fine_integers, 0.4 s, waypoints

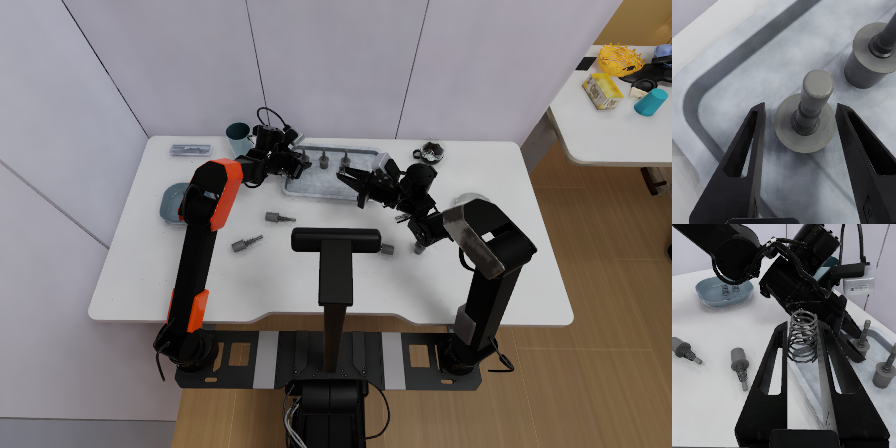R 352 -30 208, 45 89 1, 89 -45 1, 17. L 538 76 27, 57 -57 -59, -72 -70 -1, 41. Camera -163 -8 873, 49 -1 -87, 1 -100 2
35189,-3026,20845,-15394,-9515,-15532,1677,53844,7619,2696,23340,-9920,11825,4086

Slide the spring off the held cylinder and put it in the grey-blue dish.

35704,-1385,18968,-15712,-9157,-15893,52,51486,9351,10828,24192,-9600,11214,4204
